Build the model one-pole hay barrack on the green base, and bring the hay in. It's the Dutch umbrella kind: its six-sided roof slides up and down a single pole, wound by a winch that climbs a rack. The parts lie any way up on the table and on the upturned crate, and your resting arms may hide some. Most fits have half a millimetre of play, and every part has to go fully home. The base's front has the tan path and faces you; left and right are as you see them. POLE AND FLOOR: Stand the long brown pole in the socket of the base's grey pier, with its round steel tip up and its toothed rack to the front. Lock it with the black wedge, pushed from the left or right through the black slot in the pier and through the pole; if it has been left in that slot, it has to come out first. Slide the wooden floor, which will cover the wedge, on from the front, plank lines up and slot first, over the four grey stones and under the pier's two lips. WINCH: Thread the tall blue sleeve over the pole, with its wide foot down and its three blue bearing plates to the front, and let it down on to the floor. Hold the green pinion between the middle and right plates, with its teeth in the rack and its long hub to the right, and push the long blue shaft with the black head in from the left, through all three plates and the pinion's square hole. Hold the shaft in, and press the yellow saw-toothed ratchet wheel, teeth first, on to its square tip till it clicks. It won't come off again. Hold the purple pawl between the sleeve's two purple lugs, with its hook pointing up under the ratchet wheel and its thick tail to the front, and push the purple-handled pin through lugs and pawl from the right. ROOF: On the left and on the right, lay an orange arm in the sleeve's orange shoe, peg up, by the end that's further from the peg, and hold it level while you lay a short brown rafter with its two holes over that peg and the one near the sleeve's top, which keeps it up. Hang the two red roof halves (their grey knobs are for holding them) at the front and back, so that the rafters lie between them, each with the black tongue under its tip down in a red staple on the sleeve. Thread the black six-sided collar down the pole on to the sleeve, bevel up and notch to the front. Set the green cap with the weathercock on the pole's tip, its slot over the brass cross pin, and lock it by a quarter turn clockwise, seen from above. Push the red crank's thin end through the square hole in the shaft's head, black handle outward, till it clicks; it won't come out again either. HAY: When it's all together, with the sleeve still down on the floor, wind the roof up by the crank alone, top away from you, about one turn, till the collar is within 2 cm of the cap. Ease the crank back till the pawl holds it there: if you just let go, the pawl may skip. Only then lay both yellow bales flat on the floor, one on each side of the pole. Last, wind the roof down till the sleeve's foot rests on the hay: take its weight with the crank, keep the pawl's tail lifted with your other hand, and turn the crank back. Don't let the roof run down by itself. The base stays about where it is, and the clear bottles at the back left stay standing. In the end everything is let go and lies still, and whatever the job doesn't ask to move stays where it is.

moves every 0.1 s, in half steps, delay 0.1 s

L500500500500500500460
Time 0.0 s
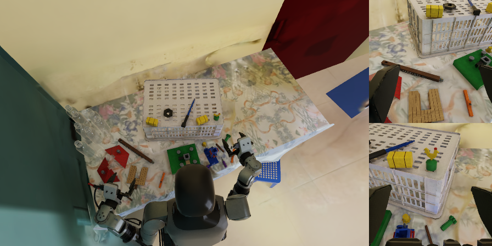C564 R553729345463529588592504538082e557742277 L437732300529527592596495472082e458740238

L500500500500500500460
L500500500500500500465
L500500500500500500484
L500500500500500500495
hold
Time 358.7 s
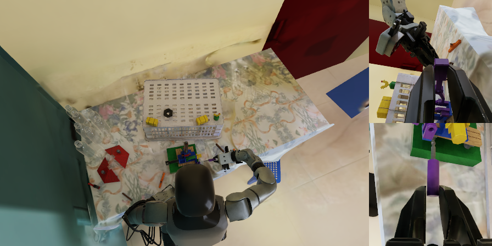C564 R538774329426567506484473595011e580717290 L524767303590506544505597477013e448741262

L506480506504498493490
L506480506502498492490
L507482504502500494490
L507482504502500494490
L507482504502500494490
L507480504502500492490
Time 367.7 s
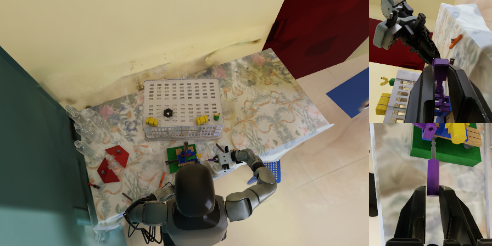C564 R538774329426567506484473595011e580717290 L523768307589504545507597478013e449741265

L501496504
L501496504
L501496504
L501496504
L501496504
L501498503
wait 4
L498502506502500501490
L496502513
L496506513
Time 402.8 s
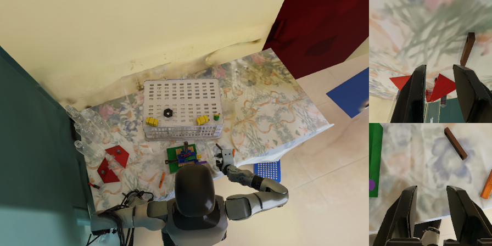C564 R546774328482579558598513513029e587712279 L435780287470589535439510421027e428703255

R543518497491522489500 L471502472491490516500
R545518495491522489500 L476502476492492512500
R546518493491520489500 L480504477493492510500
R544514493491518489500 L483504480495494511500
R538512493493514489500 L486502483495496509500
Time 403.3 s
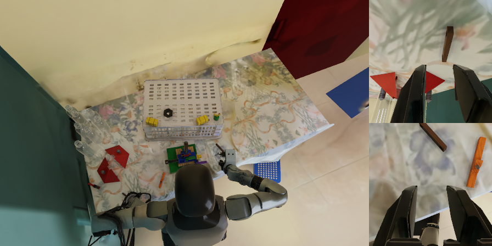C564 R552777328493583556599511496029e587713279 L431781283461587528445502416027e429705254

R533512494495512490500 L490500486496500505500
R533510494495510490500 L493500489
R534512492495510490500 L495500490
R534510492495508490500e502506486 L497502491
R533510494495508490500 L497502491
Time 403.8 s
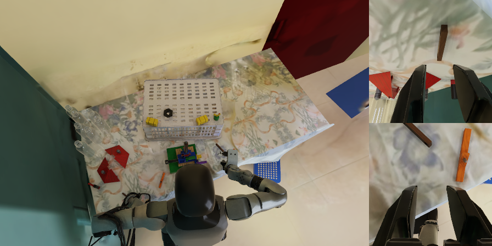C564 R555778327500584554599509487029e587714279 L430780283459587528446501416027e429705254

R531508495495506490500 L495502488
R530506497495506490500 L495502488
R530508492494506492500 L497502491
R528508492495504490500 L495502490
R525506493497502491500 L495502488
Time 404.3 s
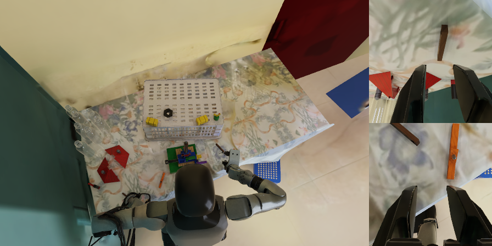C564 R558779327504586551598507481029e587716277 L430780283459587528446502416027e429705254

R525506493497502491500e500508487 L495502488
R525506493496504492500e500508485 L497502491
R529506494497504491500 L495502490
R532502499497504489500 L495502490
R529506494495502490500 L495502488
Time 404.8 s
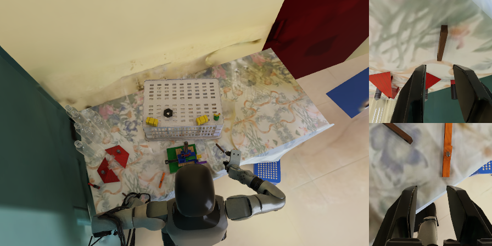C564 R560780327507586550597506476029e586717276 L430780283459587528446501416027e429705254

R528508492495504490500 L495502490
R528506492497504491500 L497502491
R525504493496502492500 L495502490
R523504494496500492500e500506487 L495502488
R521504494496500492500e500506487 L495502488
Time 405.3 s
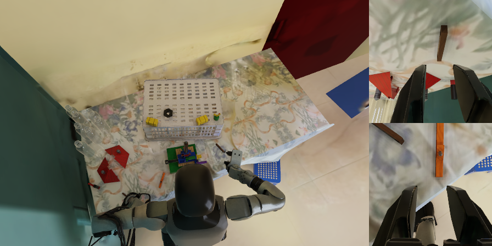C564 R561781326510587548596504473029e586718276 L430780283459587528446501416027e429705254

R520502496499498491500 L495500490
R523498499501496490500 L497502491
R520502496499496489500 L497502491
R518502495499496491500 L497502489
R521502494499496491500 L495502488
